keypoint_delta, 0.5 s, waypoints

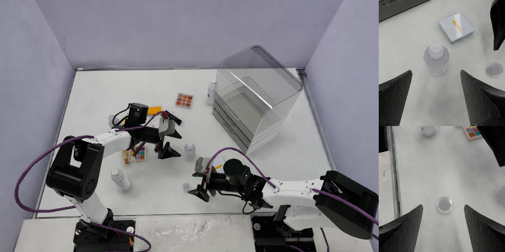R 17 867 295, -91 35 21, 23 2 97, 60. L -35 854 439, 95 32 -2, -1 -3 -100, 74. Camera 951, 0 85 52, 100 -1 0

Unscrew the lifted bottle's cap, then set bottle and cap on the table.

R499496502498495498496493498 L500491503501500507502495498
